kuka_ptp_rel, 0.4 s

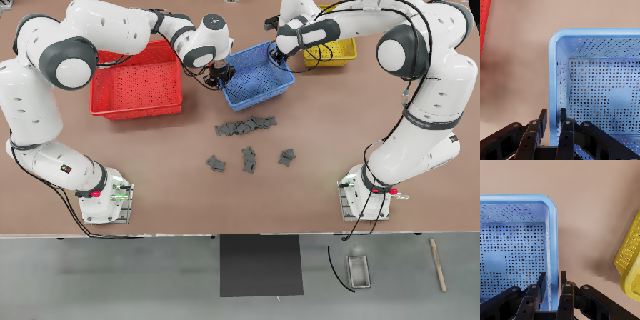R joints 19 25 12 -114 -8 139 13, 525 -215 104, 0 0 -100, 41 -91 0, 22. L joints -29 29 -23 -110 17 136 -85, 406 53 101, 0 1 -100, 41 -91 -1, 21. Camera -249 -21 1128, 30 0 -95, -1 -100 0

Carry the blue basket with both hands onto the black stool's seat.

R: PTP_REL {A1 0.00, A2 -0.06, A3 0.01, A4 -0.07, A5 -0.06, A6 0.07, A7 -0.03}
R: GRIP(0.0)
L: PTP_REL {A1 -0.08, A2 -0.22, A3 0.09, A4 -0.31, A5 -0.04, A6 0.37, A7 0.13}
L: GRIP(0.0)
